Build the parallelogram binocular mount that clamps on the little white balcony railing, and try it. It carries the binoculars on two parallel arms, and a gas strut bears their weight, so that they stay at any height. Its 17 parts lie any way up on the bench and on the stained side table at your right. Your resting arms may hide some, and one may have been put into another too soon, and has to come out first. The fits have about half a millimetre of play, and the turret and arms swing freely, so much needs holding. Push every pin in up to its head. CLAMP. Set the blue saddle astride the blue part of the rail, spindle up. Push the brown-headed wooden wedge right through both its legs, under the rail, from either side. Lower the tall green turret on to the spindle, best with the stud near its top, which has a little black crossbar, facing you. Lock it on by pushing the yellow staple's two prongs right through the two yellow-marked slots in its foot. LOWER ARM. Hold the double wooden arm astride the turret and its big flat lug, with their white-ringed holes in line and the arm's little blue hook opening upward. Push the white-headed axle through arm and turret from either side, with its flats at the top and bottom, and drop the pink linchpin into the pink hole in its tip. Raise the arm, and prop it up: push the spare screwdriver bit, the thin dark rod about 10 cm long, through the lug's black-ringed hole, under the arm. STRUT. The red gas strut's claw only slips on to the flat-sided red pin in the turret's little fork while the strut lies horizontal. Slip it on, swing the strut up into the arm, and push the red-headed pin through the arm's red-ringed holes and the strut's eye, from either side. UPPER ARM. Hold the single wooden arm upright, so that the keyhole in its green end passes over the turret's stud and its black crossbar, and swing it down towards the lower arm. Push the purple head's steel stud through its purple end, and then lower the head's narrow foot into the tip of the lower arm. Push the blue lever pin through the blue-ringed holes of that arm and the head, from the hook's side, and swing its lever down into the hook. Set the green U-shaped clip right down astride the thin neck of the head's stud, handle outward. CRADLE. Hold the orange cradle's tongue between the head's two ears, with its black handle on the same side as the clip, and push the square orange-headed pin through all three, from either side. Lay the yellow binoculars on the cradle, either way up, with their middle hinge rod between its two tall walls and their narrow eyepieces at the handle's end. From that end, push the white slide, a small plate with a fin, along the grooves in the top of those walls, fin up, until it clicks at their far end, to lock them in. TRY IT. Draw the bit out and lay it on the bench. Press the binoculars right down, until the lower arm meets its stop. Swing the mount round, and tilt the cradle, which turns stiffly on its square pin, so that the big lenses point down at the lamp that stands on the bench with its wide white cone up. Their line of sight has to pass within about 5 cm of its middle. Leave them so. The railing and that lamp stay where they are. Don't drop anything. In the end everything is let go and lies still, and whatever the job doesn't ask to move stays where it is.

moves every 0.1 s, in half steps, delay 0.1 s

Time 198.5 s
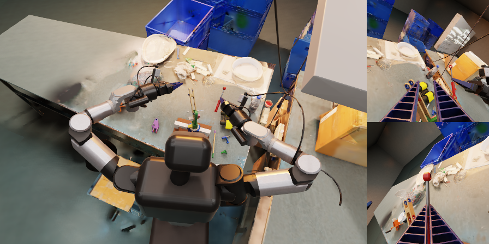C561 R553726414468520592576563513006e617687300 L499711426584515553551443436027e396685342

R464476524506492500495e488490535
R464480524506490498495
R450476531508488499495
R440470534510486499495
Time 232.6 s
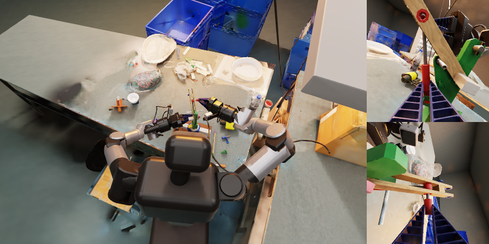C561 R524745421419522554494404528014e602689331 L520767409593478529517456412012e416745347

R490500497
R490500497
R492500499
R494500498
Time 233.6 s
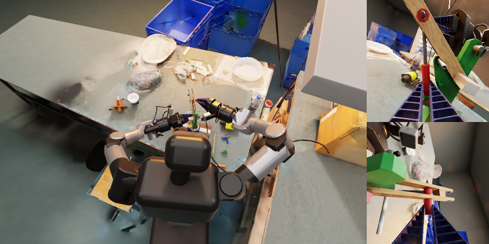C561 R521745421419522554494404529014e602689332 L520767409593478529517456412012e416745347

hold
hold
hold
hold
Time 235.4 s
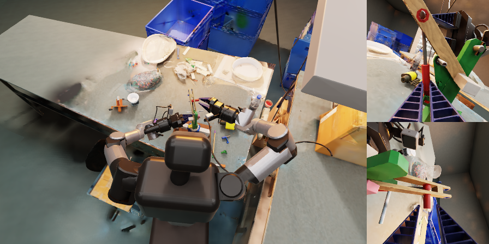C561 R525743418418522553493404528031e603688329 L520767409593478529517456412012e416745347

R515498489
R515496487
R517496489
R513496491
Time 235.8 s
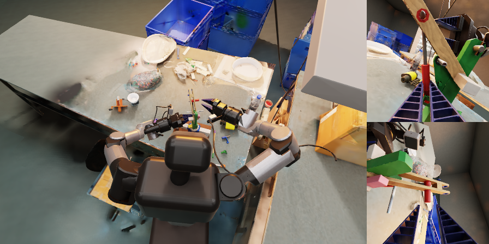C561 R529743416418522553493404528031e605686326 L520767409593478529517456412012e416745347

R511498491
R511498491
R511496489
R511498491
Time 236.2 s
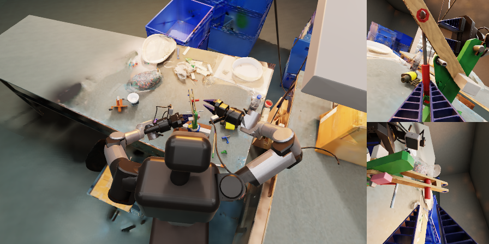C561 R531742414418522553493404528031e606686324 L520767409593478529517456412012e416745347

R506500496
hold
hold
hold
L496500500500486500490
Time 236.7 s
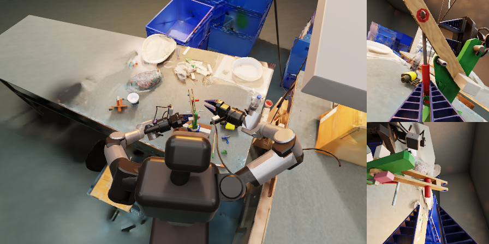C561 R532742414418522553493404528031e607685323 L520767409593478529517456412012e415746346

L490500499500474500490
L488498493498470498490
L488498493498470498490
L488498493498470498490
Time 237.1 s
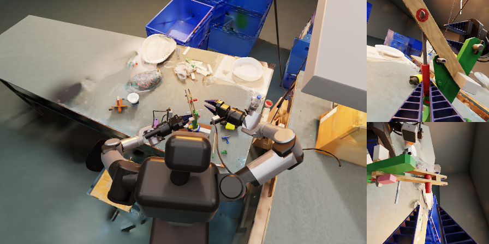C561 R532742414418522553493404528031e607685323 L518767409586478545533456416012e411752338

L488498493498468498490
L488498493498468498490
L486498493498468496490
L486498493500468496490
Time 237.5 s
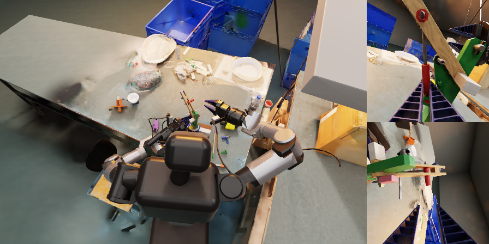C561 R532742414418522553493404528031e607685323 L516767408574478564552456426012e414765320

L486500493500468498490
L490500495498482498490
L494500498
hold
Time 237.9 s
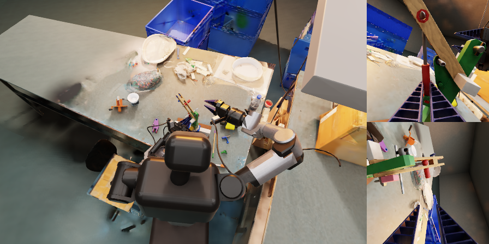C561 R532742414418522553493404528031e607685323 L514767407562478576562455436012e425774304

hold
hold
R515520489487504491500 L500500500500500502514
R531540480477508479500 L500500500500500502506
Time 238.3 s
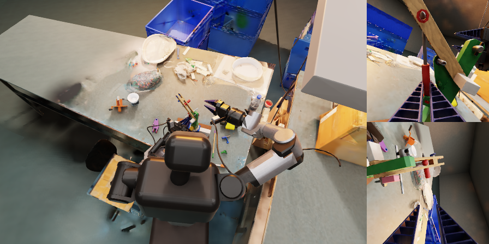C561 R533743413419524553492405530031e607685323 L514767407562478576562455436013e425774304

R539544477474510476500
R536544476474510478500
R537546478472510476500 L484506477
R539546477472508476500 L467514456
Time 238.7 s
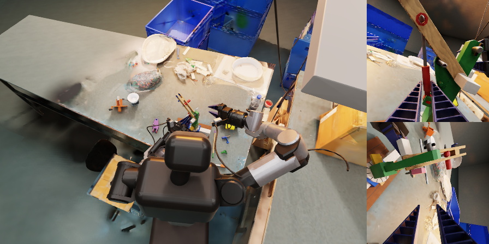C561 R540752408428547551481415550031e606677319 L513767406562478576563455436018e424774303

R537546478474508476500 L459520449
R541548477474510476500 L461518448
R538546475474508476500 L478510471
R540546475472508474500e422452535 L493504492
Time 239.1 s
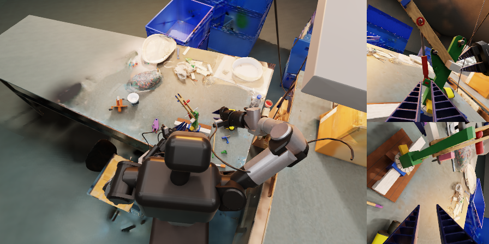C561 R548762403441567544472431567031e596667322 L506770397562478576563456436018e417772296

R541546477472508474500e412460540
R543544479474510476500
R545546479474510476500
R543546479474508476500
